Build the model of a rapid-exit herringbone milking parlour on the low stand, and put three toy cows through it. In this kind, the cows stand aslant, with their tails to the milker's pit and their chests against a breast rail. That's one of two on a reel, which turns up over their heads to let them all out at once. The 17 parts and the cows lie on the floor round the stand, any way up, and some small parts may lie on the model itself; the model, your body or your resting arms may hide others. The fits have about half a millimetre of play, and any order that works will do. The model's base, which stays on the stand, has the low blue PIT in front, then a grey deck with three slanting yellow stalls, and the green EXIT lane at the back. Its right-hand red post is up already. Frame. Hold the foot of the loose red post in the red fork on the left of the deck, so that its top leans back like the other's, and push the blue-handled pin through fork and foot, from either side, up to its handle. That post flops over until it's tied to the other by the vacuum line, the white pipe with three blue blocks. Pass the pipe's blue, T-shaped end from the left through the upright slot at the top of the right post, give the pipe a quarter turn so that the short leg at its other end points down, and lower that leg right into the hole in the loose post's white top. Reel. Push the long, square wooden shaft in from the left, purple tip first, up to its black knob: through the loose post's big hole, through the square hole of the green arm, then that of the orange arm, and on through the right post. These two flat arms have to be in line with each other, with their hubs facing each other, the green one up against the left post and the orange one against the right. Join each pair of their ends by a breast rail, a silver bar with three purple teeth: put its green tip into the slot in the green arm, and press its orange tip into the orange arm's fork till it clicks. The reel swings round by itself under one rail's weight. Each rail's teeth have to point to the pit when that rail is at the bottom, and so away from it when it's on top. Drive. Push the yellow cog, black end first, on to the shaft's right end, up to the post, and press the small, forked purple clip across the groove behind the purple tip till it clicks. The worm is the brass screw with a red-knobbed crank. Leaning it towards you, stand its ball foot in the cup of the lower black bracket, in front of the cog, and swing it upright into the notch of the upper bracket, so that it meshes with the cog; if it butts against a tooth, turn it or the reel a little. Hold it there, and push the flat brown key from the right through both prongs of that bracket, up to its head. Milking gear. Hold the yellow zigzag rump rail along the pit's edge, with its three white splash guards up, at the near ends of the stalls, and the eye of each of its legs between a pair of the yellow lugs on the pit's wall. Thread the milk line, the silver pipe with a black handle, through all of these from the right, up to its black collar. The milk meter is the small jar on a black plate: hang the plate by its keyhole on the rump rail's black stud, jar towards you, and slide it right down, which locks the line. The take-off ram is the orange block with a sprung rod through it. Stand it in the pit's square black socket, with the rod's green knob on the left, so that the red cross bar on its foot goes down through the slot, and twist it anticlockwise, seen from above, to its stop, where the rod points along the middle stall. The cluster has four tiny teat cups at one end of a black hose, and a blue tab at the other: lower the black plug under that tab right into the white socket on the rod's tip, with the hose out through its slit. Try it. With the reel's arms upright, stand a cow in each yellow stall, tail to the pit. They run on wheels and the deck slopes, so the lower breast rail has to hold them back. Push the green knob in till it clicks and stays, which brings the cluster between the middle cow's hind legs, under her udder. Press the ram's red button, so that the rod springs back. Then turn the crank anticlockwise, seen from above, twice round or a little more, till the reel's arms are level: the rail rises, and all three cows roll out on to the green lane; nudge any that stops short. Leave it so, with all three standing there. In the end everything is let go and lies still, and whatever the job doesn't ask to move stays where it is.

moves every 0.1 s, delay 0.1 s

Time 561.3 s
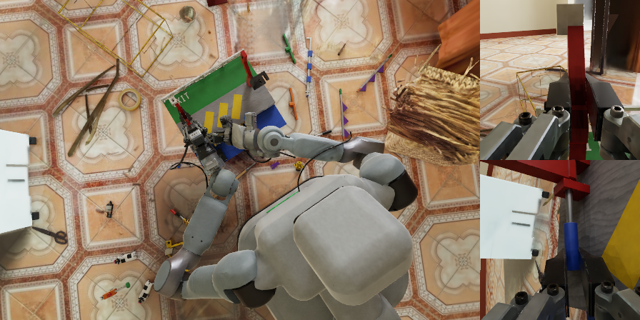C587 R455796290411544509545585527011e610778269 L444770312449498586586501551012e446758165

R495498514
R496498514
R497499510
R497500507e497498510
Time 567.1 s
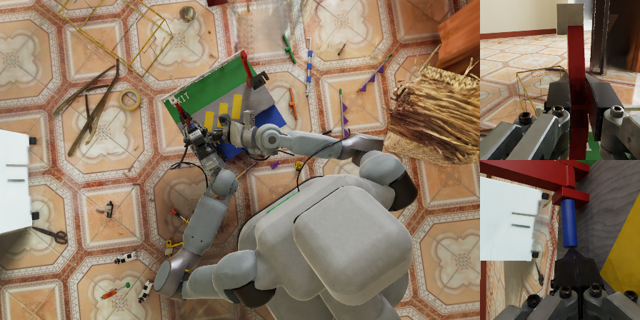C587 R454796291411544510545585526000e610777272 L444770312449498586586501551012e446758165

R500497504
R500498504
R500498504
R500498504
R500498503
R500498503
R500498503
R500499503
R500499503
R500499502
R500499502
R500499502
R500499502
R500499502
R500499502
R508496497500500500540
R516493492500500500540
R525491490500500499540
R529491485499499499540
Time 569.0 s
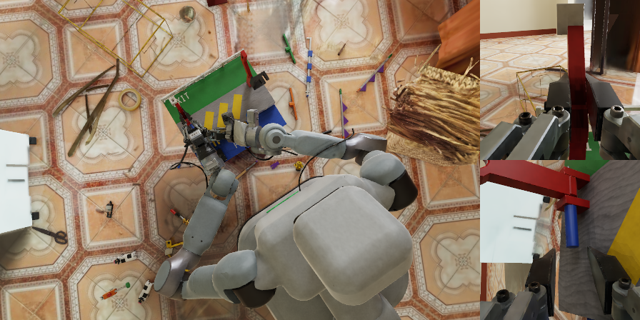C587 R458793292411544511545585527034e614776272 L444770312449498586586501551012e446758165

R530490497500499498528
R529493507500500497515
R528495513500501496500e521491500
R528496511500501496500
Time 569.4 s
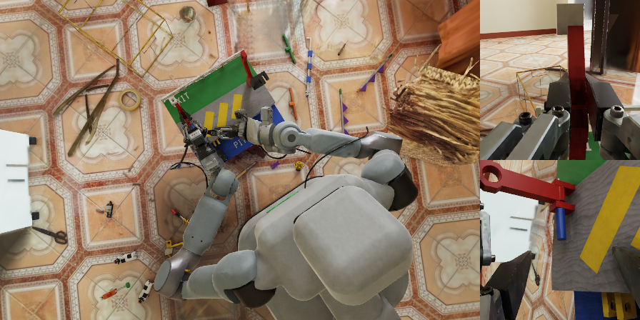C587 R470789295412546513548584527067e624772272 L444770312449498586586501551012e446758165

R528496512500501496500
R529497511500500495500
R529496512501500495500
R529497513501501496500
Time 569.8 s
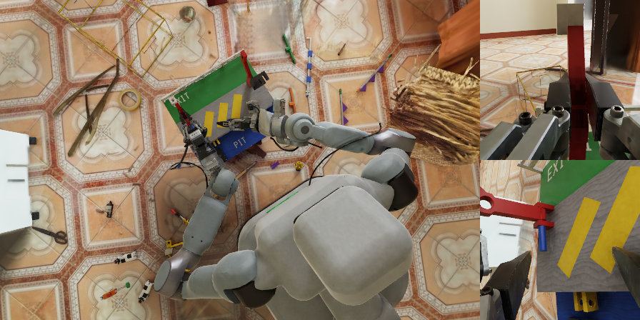C587 R481786303415551516553580527067e632767274 L444770312449498586586501551012e446758165

R528498512500501496500e520487499
R529499512500501495500e519487499
R529499513500501495500
R529500513500501495500
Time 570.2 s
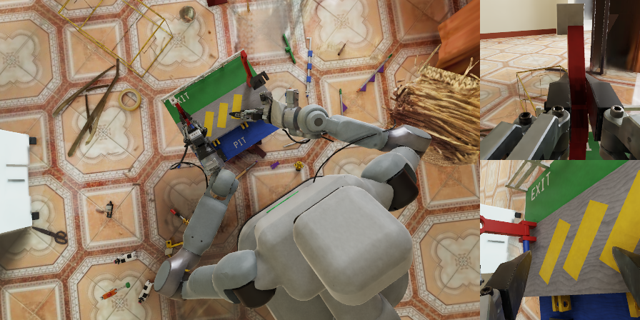C587 R493784311419555519559577526067e640761276 L444770312449498586586501551012e446758165

R529501513501501495500
R529501512501501495500
R529502512500501495500
R530503513500501495500
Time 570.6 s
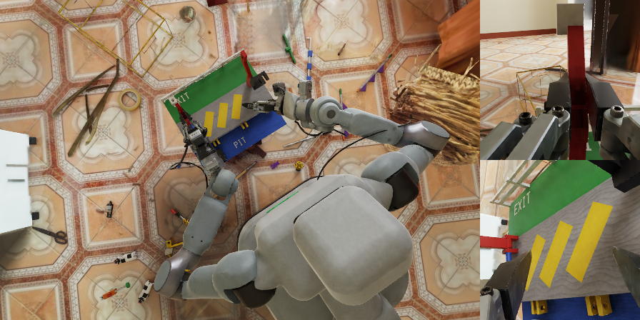C587 R505782319423560523564572526067e649753277 L444770312449498586586501551012e446758165

R530505513501502495500
R530506513501502495500
R529507512500502495500
R530508513500502495500
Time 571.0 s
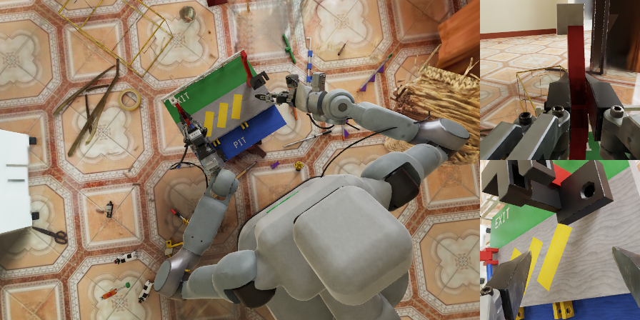C587 R517782327428564527569568525067e657743277 L444770312449498586586501551012e446758165

R530511512500502495500
R531514513500502494500
R530517512500502494500
R530518512501503495500
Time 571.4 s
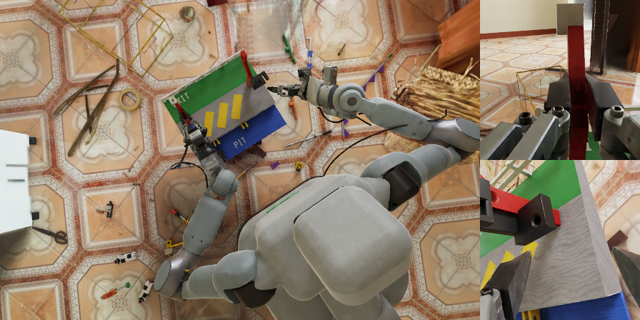C587 R529784334433567531574562524067e663735276 L444770312449498586586501551012e446758165

R529523509501503495500
R528527508500503494500
R526530507500504495500
R524531506501504495500
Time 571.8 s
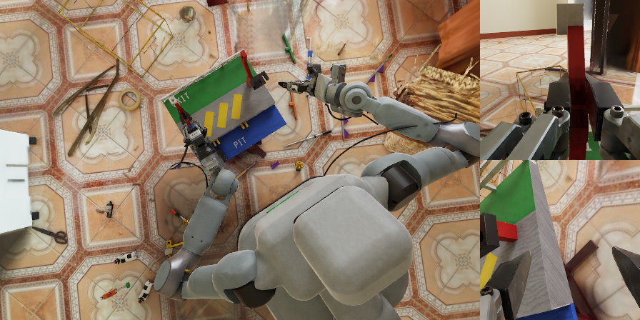C587 R539791340439570537579556523067e666731272 L444770312449498586586501551012e446758165

R524533503500504495500
R524533503500504495500
R526532504500504494500
R526530505500504494500
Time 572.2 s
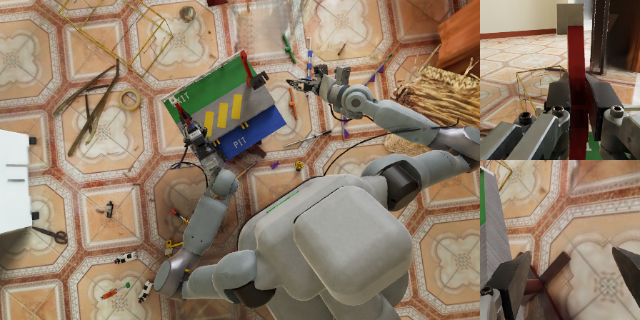C587 R549800345446572544584550520067e667732268 L444770312449498586586501551012e446758165

R528526507501504493500
R530524507501504493500
R531519509501505492500
R532514512501505491500
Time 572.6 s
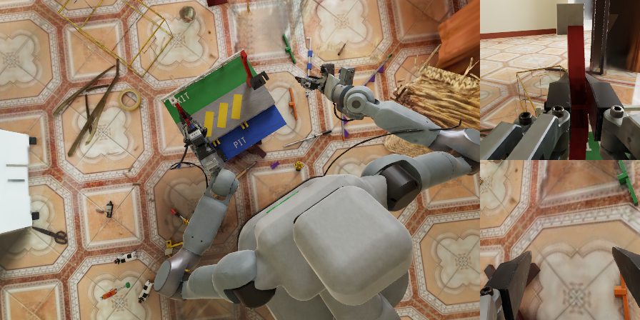C587 R560808351456574550589542516067e668731267 L444770312449498586586501551012e446758165

R531508513501504491500
R531506514502505490500
R527515513502505490500
R522523513502505491500
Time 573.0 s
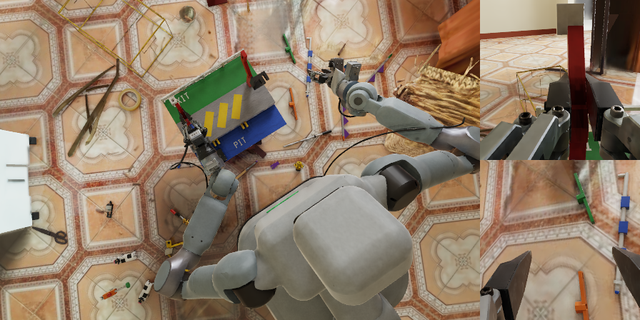C587 R572809359470577557595529511067e668730268 L444770312449498586586501551012e446758165

R518532510501505492500
R513537507500504493500
R510540505500504494500
R508540505501504494500
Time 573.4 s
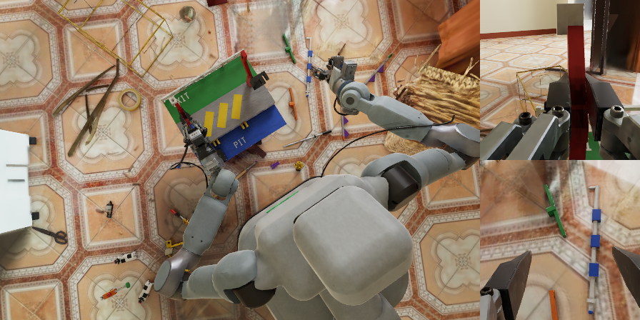C587 R578819366482576562598518506067e664736271 L444770312449498586586501551012e446758165

R506542502500503495500
R505542502500503495500
R504542502500503495500
R503542501500503496500
